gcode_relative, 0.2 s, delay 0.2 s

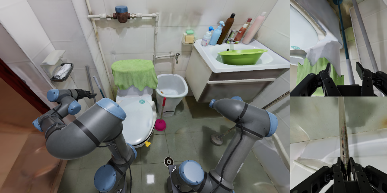R 394 -923 375, -24 -56 -79, 96 -27 -10, 23. L 581 411 654, 65 -37 -67, 49 87 0, 62. Camera -118 26 1369, 67 -4 -74, -6 -100 0

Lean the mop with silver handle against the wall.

T1 G91 G1 X0.1 Y-0.4 Z0.2 A0.0 B0.0 C0.0 S6.2
T2 G91 G1 X0.0 Y0.0 Z0.0 A0.0 B0.0 C0.0 S62.6
